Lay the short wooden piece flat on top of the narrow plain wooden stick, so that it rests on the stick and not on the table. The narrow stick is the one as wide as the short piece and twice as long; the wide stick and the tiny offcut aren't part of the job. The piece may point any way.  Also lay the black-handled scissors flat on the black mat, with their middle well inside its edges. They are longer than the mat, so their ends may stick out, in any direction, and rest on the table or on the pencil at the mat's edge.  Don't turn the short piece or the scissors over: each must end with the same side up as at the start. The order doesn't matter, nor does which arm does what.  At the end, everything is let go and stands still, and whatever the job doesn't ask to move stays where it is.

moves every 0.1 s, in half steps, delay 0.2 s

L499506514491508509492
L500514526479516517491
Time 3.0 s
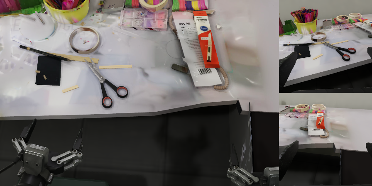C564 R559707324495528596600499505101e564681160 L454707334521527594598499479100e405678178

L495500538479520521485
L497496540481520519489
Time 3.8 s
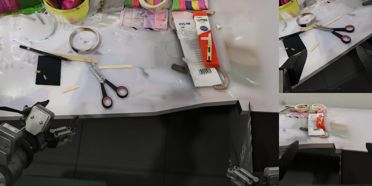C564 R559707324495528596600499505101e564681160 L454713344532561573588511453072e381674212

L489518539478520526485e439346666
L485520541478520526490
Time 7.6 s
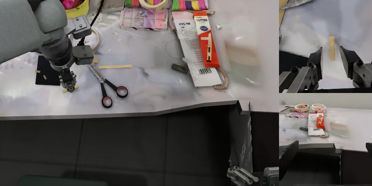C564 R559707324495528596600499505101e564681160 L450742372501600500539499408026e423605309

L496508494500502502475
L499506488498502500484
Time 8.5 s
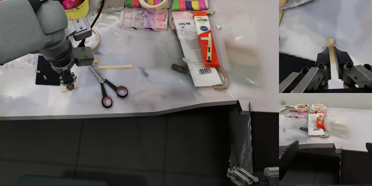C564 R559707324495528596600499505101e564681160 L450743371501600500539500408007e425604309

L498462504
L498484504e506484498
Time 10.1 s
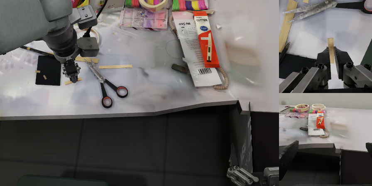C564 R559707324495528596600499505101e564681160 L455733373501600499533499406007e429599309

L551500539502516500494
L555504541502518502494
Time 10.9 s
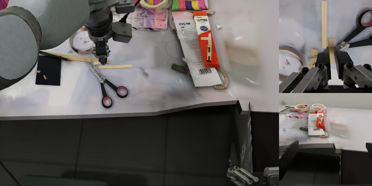C564 R559707324495528596600499505101e564681160 L474732385500600500512500401007e445610312

L511510515
L501514510500502502494
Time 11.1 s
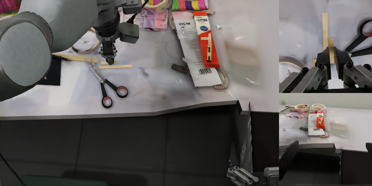C564 R559707324495528596600499505101e564681160 L478734387501600499509499400007e448615313

L498516506e498530500
L500518504e494530498
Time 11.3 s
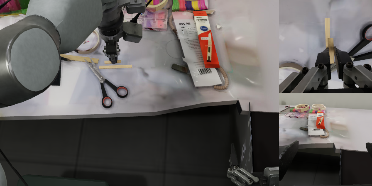C564 R559707324495528596600499505101e564681160 L480735387501600499508499400007e450617312

L508516501500500498494
L502516504
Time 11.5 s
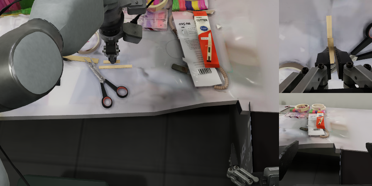C564 R559707324495528596600499505101e564681160 L479736388499600500506500400007e450620312

L504516504
L502512502
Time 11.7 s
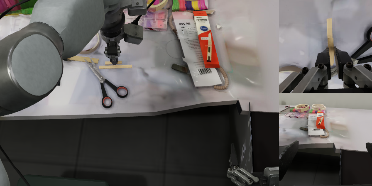C564 R559707324495528596600499505101e564681160 L480738389500600500506500400007e450623312

L496506502
L494502502
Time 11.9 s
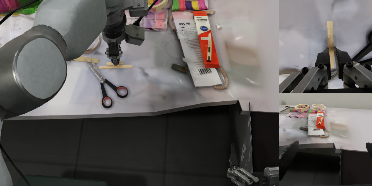C564 R559707324495528596600499505101e564681160 L481739389500600499506499400007e451624312

L494502500
L496502500
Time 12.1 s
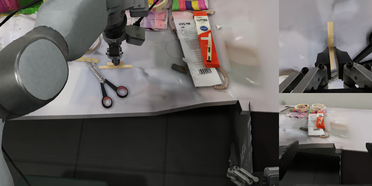C564 R559707324495528596600499505101e564681160 L481739389500600500506500400007e452625312

L496504500
L496502500
Le490502501
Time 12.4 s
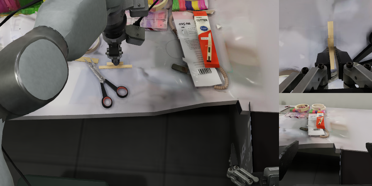C564 R559707324495528596600499505101e564681160 L481739389500600500506500400007e452625312

hold
L506502498
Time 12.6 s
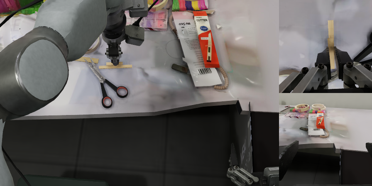C564 R559707324495528596600499505101e564681160 L480739389500600500506500400007e452625312

hold
hold
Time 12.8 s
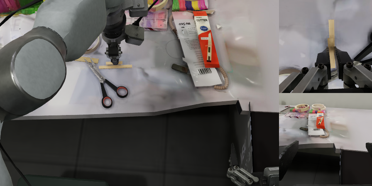C564 R559707324495528596600499505101e564681160 L480739389500600500506500400007e451625312

hold
hold
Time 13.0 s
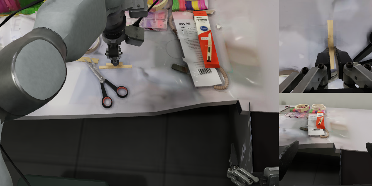C564 R559707324495528596600499505101e564681160 L480740389500600499506499400007e451626312

hold
hold
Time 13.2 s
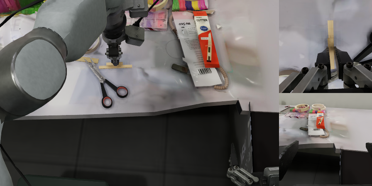C564 R559707324495528596600499505101e564681160 L480739389500600500506500400007e451626312

L500508498500502500494
L500518498
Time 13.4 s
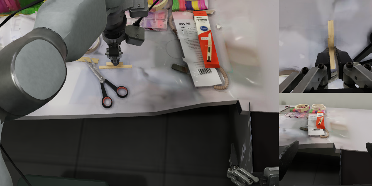C564 R559707324495528596600499505101e564681160 L480739389500600500506500400007e451626312

L500518498
L502512500
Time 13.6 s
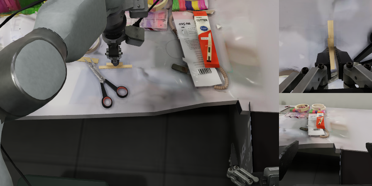C564 R559707324495528596600499505101e564681160 L480740389500600500506500400007e451626312

L500502502502502500516
L500500502502502500516
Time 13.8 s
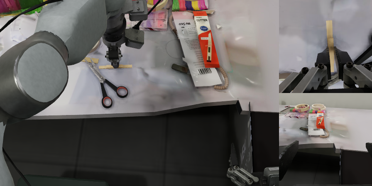C564 R559707324495528596600499505101e564681160 L480742388500600499506499400007e451628312

L500498500500500500513e490506501
Le492508499
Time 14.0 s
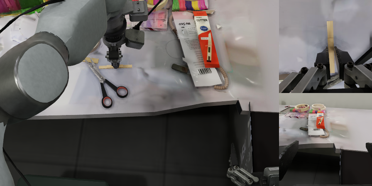C564 R559707324495528596600499505101e564681160 L480742389500600500505500400009e452628312

L508492497
L500484500
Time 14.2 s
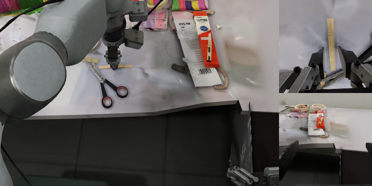C564 R559707324495528596600499505101e564681160 L480742389499600500505500400021e451628312

L496464504
L498450502
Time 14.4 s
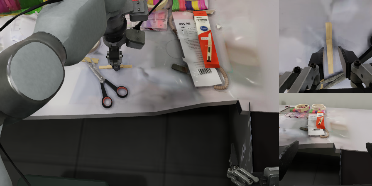C564 R559707324495528596600499505101e564681160 L481742388501600499506499400022e450628312

L498464502
L500484502
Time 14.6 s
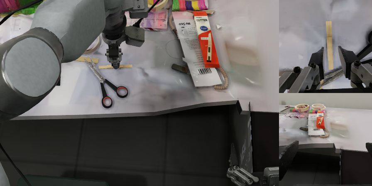C564 R559707324495528596600499505101e564681160 L480738388500600499506499400022e449625312

hold
hold
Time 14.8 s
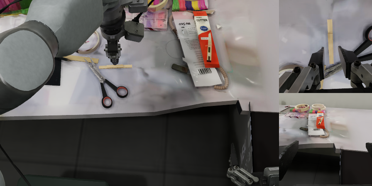C564 R559707324495528596600499505101e564681160 L480735389500600500506500400022e448622312

hold
hold
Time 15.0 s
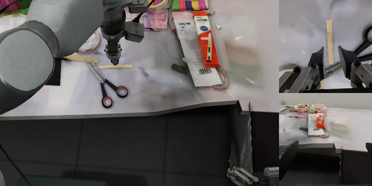C564 R559707324495528596600499505101e564681160 L480735389500600500506500400022e448622312

hold
L496490494500518500500
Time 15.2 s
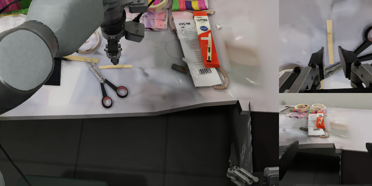C564 R559707324495528596600499505101e564681160 L480735389500600500505500400022e447622312

L491482489500534500500
L487478489500540500506
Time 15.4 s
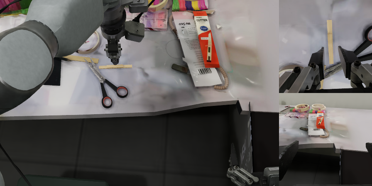C564 R559707324495528596600499505101e564681160 L480735388500600500503500400022e447621312

L485484487500540500506
L485492485500538502507e470488500
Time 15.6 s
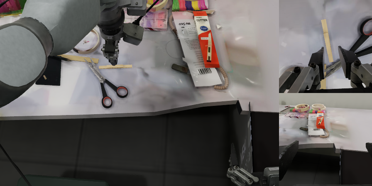C564 R559707324495528596600499505101e564681160 L480733387501600500493500400022e445619313

L485494487500538502505e468494498
L499496484500540496506
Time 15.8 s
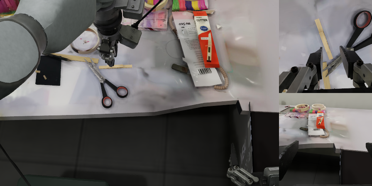C564 R559707324495528596600499505101e564681160 L478732386500600500476500403027e443616313

L497498484500540498500
L489498487500540500505
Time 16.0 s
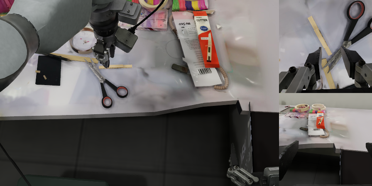C564 R559707324495528596600499505101e564681160 L476731385500600500462500407030e440616312

L487498489500540500500
L485502489500538500500
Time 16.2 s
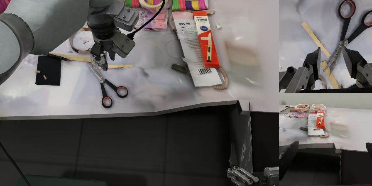C564 R559707324495528596600499505101e564681160 L476731383501600499449500414033e438614312

L487504489502538502500e474504498
L489510487502540502500e472510498
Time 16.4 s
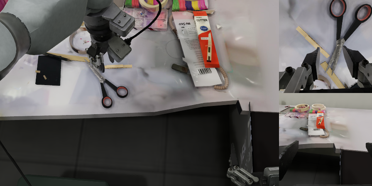C564 R559707324495528596600499505101e564681160 L475731381501600499437500422035e436613312

L499516482498538496500
L501512488498522498500
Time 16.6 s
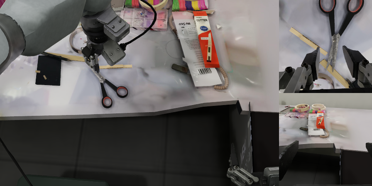C564 R559707324495528596600499505101e564681160 L472732381499600500427499432035e434614312

L496512496500510500500
L498514498500508500500
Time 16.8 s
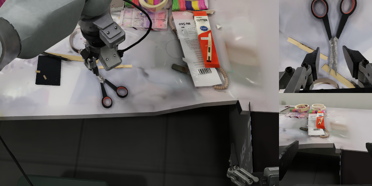C564 R559707324495528596600499505101e564681160 L473733379500600499419500441035e433614312

L498518496500508500500
L496518498502508500500e490520499
